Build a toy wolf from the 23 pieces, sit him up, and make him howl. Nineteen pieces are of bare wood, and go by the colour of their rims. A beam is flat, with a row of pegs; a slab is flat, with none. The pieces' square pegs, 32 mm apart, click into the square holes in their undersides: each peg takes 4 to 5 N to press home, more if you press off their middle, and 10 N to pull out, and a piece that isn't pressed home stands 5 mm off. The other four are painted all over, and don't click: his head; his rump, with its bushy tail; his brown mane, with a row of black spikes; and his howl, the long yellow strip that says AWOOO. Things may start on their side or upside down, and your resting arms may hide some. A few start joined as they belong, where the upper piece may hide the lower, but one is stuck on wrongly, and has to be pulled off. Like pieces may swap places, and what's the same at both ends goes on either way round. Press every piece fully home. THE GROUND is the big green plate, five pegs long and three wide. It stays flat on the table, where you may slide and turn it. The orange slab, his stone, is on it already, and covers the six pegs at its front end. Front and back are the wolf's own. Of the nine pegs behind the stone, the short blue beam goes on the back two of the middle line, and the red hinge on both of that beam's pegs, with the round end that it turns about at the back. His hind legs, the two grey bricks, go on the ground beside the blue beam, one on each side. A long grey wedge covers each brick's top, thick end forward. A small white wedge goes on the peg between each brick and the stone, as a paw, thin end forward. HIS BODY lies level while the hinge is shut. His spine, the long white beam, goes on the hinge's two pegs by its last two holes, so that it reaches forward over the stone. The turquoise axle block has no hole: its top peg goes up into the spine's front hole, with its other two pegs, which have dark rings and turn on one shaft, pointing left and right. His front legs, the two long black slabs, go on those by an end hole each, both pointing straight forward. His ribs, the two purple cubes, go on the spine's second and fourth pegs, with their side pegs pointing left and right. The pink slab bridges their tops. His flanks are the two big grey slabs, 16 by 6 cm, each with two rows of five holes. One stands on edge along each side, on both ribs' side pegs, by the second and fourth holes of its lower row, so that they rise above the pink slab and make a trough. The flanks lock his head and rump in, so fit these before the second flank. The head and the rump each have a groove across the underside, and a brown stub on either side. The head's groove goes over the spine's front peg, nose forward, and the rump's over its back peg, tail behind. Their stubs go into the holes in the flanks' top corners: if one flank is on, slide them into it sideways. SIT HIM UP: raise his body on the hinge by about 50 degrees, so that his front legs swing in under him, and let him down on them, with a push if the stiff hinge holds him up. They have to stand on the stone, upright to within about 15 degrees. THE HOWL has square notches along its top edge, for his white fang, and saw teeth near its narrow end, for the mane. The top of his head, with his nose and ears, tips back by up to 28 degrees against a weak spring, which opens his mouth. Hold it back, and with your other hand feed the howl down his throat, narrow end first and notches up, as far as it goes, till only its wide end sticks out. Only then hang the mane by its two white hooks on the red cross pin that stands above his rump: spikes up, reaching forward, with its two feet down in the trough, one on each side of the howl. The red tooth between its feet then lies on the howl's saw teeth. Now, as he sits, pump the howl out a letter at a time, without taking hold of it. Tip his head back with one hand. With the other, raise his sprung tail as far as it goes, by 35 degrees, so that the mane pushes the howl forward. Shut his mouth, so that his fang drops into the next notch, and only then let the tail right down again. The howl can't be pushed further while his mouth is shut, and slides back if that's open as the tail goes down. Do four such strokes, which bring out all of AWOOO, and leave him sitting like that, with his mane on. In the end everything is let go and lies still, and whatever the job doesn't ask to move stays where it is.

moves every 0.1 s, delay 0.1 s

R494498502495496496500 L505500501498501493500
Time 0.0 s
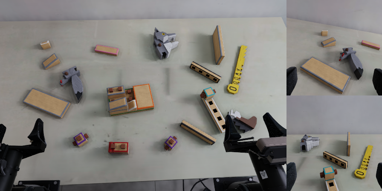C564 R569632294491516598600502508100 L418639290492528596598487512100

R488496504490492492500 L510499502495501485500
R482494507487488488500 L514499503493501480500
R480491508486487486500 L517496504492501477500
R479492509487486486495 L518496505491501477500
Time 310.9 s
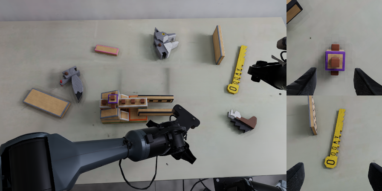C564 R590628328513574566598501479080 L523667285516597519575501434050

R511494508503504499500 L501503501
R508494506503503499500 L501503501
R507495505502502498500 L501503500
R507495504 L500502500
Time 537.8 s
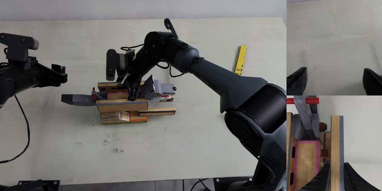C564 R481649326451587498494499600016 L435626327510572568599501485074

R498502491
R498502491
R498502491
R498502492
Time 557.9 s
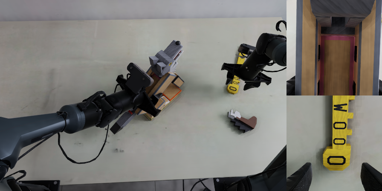C564 R589673341499600499593501464061 L508650324559556558570500429063

L497489497510500490490
L496489497510500490490
L496489496510500490490
L498490498508500492490
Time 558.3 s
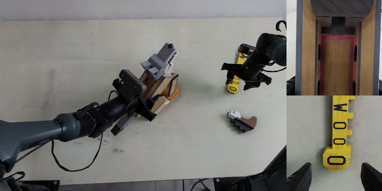C564 R589673341499600499593501464061 L506649322563545563571500429063

L500490500505500494490
L501491501503500496490
L502491501502500497490
L502491501503500497490
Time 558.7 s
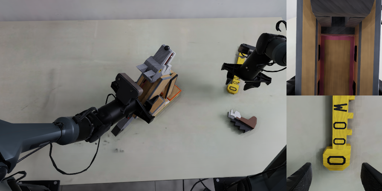C564 R589673341499600499593501464061 L506648321565540565571500429063

L502492501503500498490
L501491502502500497490
L501491502502500497490
L501492502502500497490
L502492502502500498490
L502491502503500498490
L502491501503500498490
L502491502502500497490
L500499500499500500490
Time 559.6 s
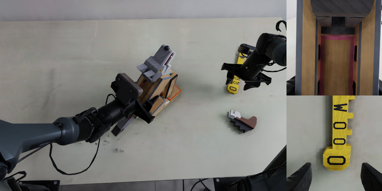C564 R589673341499600500593501464061 L505648321565540565571500429063

L498505499497500503490
L497509498495500505490
L496513497494500506490
L495515496493500507490
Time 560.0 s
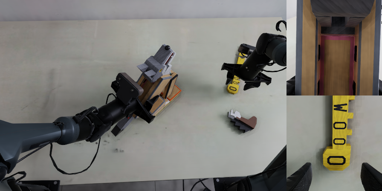C564 R589673341499600500593501464061 L506648322564542564571500429063

L494517495493500507490
L494517494493500507490
L494519496492499509490
L494521497489499511490
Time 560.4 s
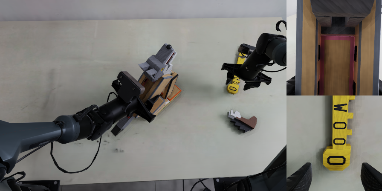C564 R589673341499600500593501464061 L506649322563544564571500429063

L494521498488499512490
L494520498488499511490
L493520496490500509490
L492520496492500508490
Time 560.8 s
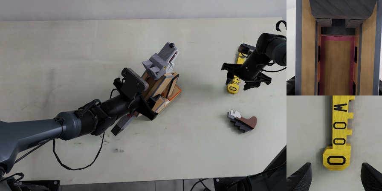C564 R589673341499600500593501464061 L507649323560551561571500430063

L492519497494500507490
L492519497494499507490
L492519496494500507490
L492520496494500507490
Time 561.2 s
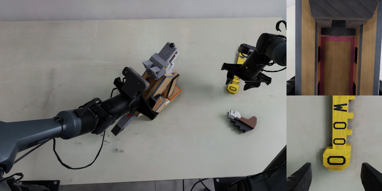C564 R589673341499600500593501464061 L507649323560552561571500430063

L492520496494500506490
L492520496494500506490
L496510498497500503517
L501500499500500500517
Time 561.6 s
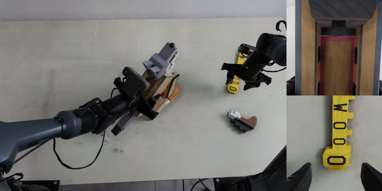C564 R589673341499600500593501464061 L507649322560553560571500430065

L495497493500500501513
L491489489
L486484486
L485481484
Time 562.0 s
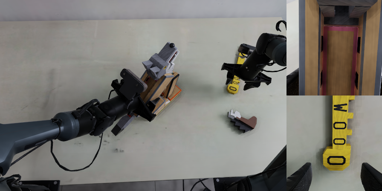C564 R589673341499600500593501464061 L504649320558554561572501430078

L490486488
L495492493
L499496496
L500496497
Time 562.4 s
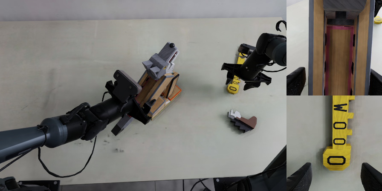C564 R589673341499600500593501464061 L501646318559554561572501430078

L500496497
L500496497
L500496497
L500496497
L500496497
L500497498
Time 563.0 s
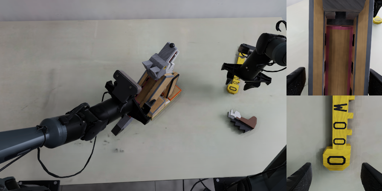C564 R589673341499600500593501464061 L501646318559553561572501430078

L500497498
L500497498
L500497498
L500497498
L500498498
L500498498
L500498499
L501498499
L501498499
L500498499
L500498499
L500498499
L500498499
L500498499
L500498499
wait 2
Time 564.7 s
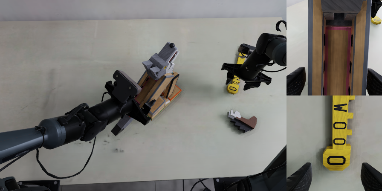C564 R589673341499600500593501464061 L501646317559553561572501430078

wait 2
R500507500
R500512500
R500515500
R500512498
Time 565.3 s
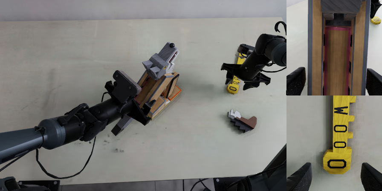C564 R589675342499600501593501464061 L501645317559553561571500430078

R499511496
R499511495
R499512495
R499512495
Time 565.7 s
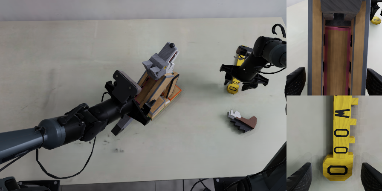C564 R589677342499600501593501464061 L501645317559553561571500430078

R499512496
R499510495
R499507495
R499505495
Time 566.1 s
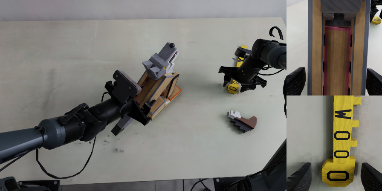C564 R589680342499600501593501464061 L501645317559553561571500430078

R499504495499500500460
R499504495499500500460
R499504495499500500460
R499503495499500500461
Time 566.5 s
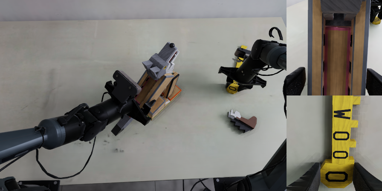C564 R589680342499600501593501464039 L501645317559553561571500430078

R499503495499500500461
R499504495499500500461
R499503495
R499503495
R499503495
R499504495
R499504495
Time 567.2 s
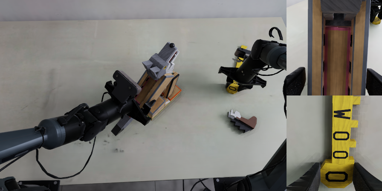C564 R589680342499600501593502464039 L501645317559553561571500430078

R499503495
R499503495
R499503495
R499503495
R499503495
R499503495
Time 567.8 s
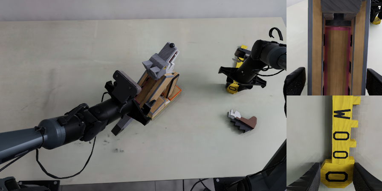C564 R589680342499600502593502464039 L501645317559553561571500430078

R500503496
R500503496
R500503496
R500488496 L496493494497500498500
R501473497499499499490 L491485487495499497500
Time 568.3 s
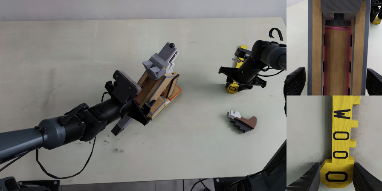C564 R589680342499600502593502464039 L501645317559553560571500430078

R502462499 L488481484494498496500
R511459514507496495490 L493480486490495493500
R519462528513492491490 L499481488486493491500
R518472527512493491490 L502486492488494493500
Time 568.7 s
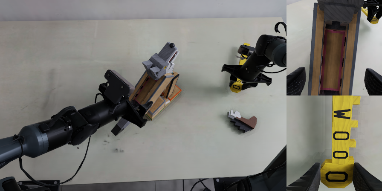C564 R590673341501600501594499466039 L498639312560555558573491432078

R520473531515492490490 L505483494487494492481
R523470536517491489490 L505479494485492490481
R519473532515492491490 L504482496488493491491
R520469534516491490490 L503480495487492491482
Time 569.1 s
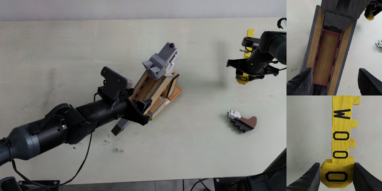C564 R596668348511599513596493474039 L499634309560558554577476440060

R521465537517490488490 L503478494485491490483
R523459541519488485490 L501473493482488489475
R524454543520487484490 L499472493482487489482
R522451542520486484490 L496472493483486490475
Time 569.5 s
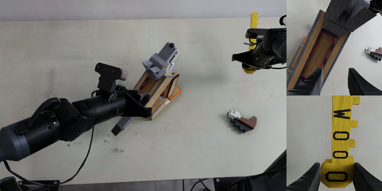C564 R602663357520594528597484484039 L499628307561561551579459455031

R520449541520486484490 L494472493484485491482
R517448540520486484490 L492473494484484492483
R516446539519486484490 L491473495484483492491
R513443537519486484490 L492479503484484492500
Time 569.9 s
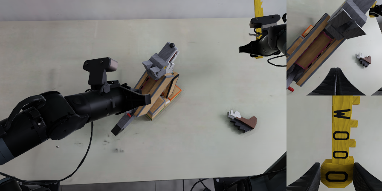C564 R608653367528584546595470496039 L497619304558564550580445478000

R511441535519487483490 L493483511484484492500
R509439533519487483490 L495486516483486492500
R507438532519486483490 L498489518481486491500
R504437530519486483490 L500492517480487491500
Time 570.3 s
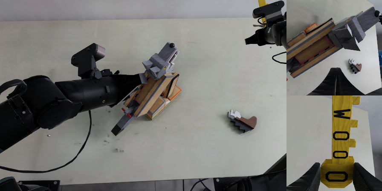C564 R611640378533569564588453506039 L494612308556568548576435504000

R502436528518486483490 L502492517480488490500
R499435526518486483490 L503489516480489489500
R497435524518486482490 L503488516480490488500
R494434521518486482490 L504485515480492487500
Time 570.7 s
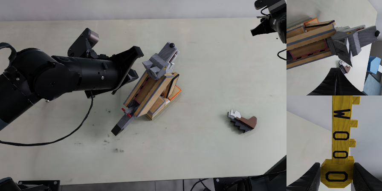C564 R612628385532553578577437512039 L495608312558571540566430528000

R492434519517486482490 L505484515480493487500
R490434516517486483490 L506483515480494486500
R488434514517486483490 L506482515480495485500
R486435511517486483490 L508489516481496484500
